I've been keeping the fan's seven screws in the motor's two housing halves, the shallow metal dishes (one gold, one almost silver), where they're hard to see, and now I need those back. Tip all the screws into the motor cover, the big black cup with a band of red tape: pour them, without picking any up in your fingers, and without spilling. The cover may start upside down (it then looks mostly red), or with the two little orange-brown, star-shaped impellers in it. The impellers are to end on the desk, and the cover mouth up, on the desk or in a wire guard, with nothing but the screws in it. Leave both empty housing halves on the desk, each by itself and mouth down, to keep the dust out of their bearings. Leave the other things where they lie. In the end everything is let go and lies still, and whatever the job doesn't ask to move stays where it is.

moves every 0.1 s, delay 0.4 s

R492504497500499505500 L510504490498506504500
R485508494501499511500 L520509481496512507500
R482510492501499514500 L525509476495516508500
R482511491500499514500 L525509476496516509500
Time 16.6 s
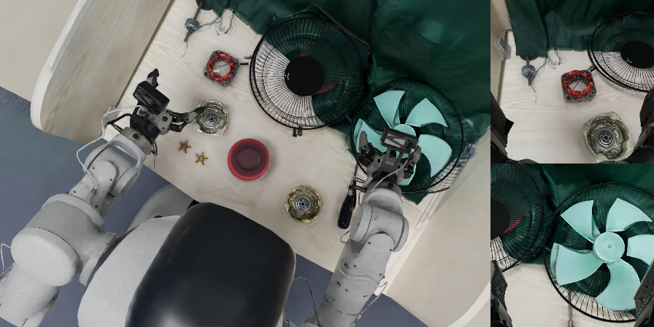C588 R588792275526557578595500469121e547789158 L471788304558526577580500440120e391764189

R483510492500499513500 L525508477496515509500
R483509493500499513500 L525509476496515508500
R483509493500499513500 L525508476496515508500
R483508494501499513500 L525509476495515508500
R483509494500499513500 L526508477496516508500
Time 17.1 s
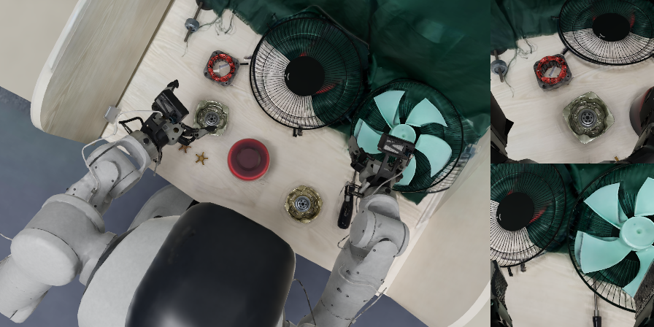C588 R581796273513559579594519471120e543789156 L481793294569540561565505424120e387765194

R484509495500499513500 L525508477496516508500
R485508496500500514500 L524509477496515508500
R484508496500500514500 L524509477496515508500
R486507496500499512500e498499494 L523509478496514508500
R488507497500499510500e502499493 L520507483497512506500
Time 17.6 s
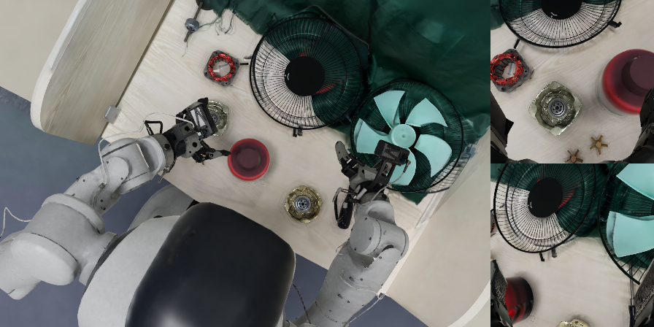C588 R571800270495559581587542474120e537789154 L494799280575557535538506408120e387770207

R492506497500499508500 L517505486498510505500
R495504498500500505500 L510503493499505503500
R497503498500500504500 L508502493499504502500
R495503499500500504500 L507504492498505502500
R495503499499500504500e504499496 L508504492498505502500
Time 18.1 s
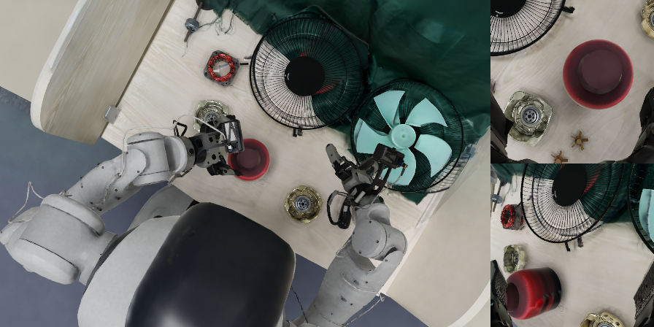C588 R564803269482556581577559476120e535789153 L503804269572568514516503401120e392776218

R495502499500500504500e506499495 L507503495499504502500
R497503499500499503500 L507502494499503502500
R496504499 L506502495499503502500
R497502499500499502500 L506502494499503502500
R497501499500500503500 L505502495499503502500
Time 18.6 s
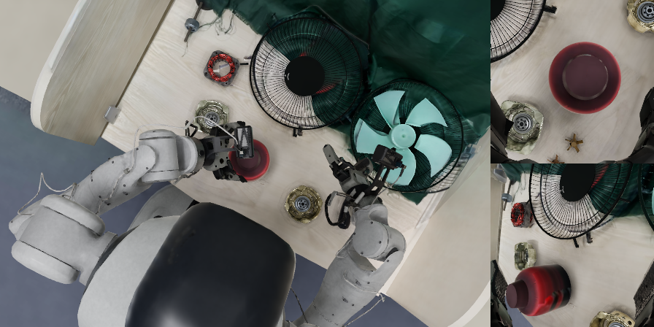C588 R562803269479554581573564476120e535789153 L506805266570571508510502400120e396778222

R498502499 L504501496
R499501499e505499497 L502501499
Re506499496 Le498499504
hold
hold
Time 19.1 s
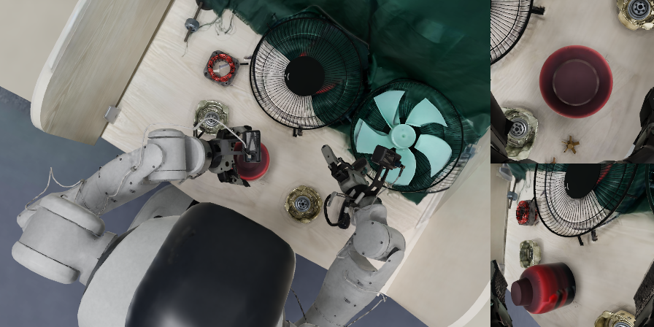C588 R561804269476553581571567477120e536788152 L509806264568574503505500400120e399780225

hold
hold
L502508499
L504513498
L503515497
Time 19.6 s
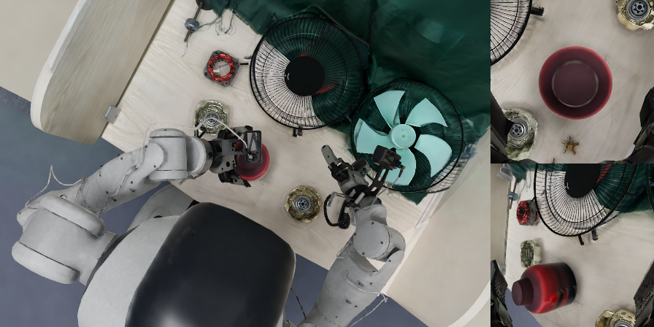C588 R561804269476553581570567476120e537788151 L509806263568574503504500400120e399780226

L503512496
L502508497
L501507498
L500507500
L500508500
L500508500
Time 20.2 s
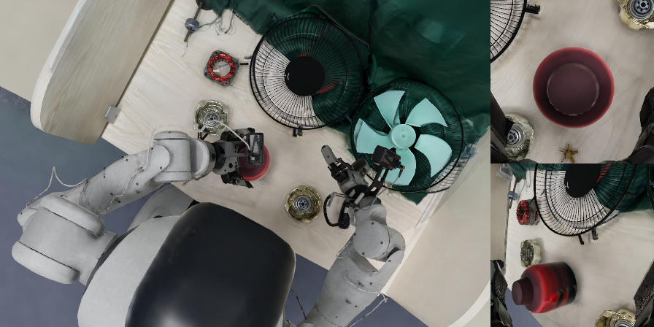C588 R560804269476553581570567476120e537788151 L510811263568574503504500400120e399780225

L499508499
L499506499
L499503499500500500460
L499501500500500500460
L499501500500500500460
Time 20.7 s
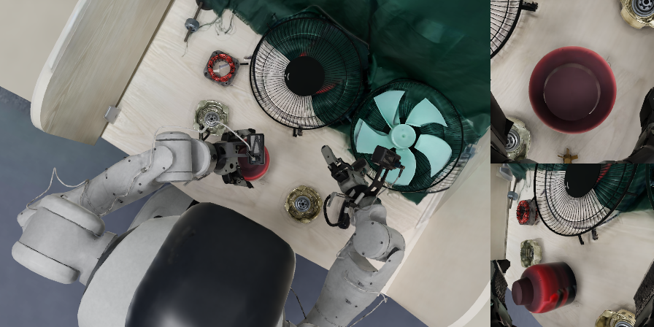C588 R561804269476553581570567476120e537788151 L511814263568573503504500400120e399780225

L499501500500500500460
L499501500500500500460
L499501500500500501460
L499501500500500501460
L499501500500500500460
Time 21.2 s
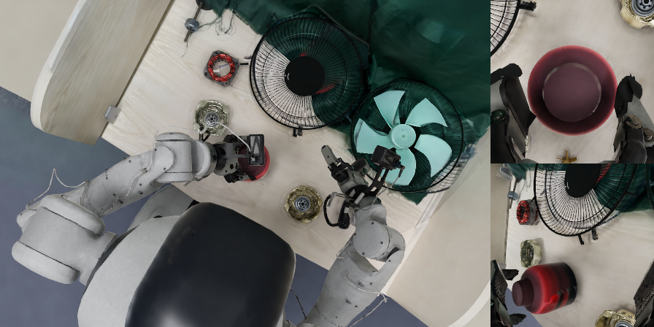C588 R561804269476553581570567476120e537788151 L511815262568573503504500400076e398779224

hold
hold
hold
hold
R491502497500499507500 L500495501501499496490
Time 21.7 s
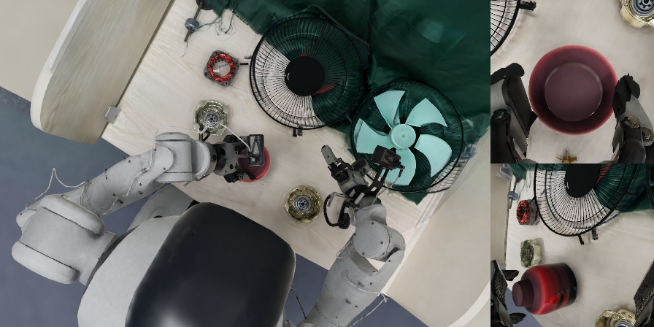C588 R561804269476553581570567476120e537788151 L511815262568573503504500400074e398779224

R481503494501498514500 L500489502502498492490
R480505493500499516500 L499486502503497486490
R481505493500499516500 L500485503503496483490
R482504494500499515500e495498494 L498489503503495483490
R482505494500499515500e497498493 L498489504503495482490
R482504495500499515500 L497492504503495483490
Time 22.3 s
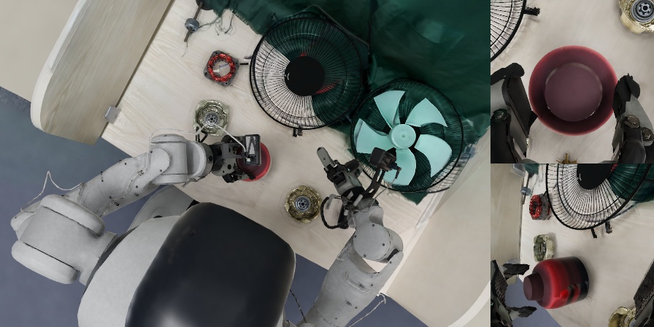C588 R555804268468549581562576478120e535788150 L511813263574567505506501400074e395778222

R482504495500499515500 L497493505503495483490
R482503496501499515500 L497493505503496483490
R483503496501499515500e498498496 L496494506503495483490
R483502497500498516500e501499495 L497493507504495483490
R482503497499498515500 L498493507503495483490
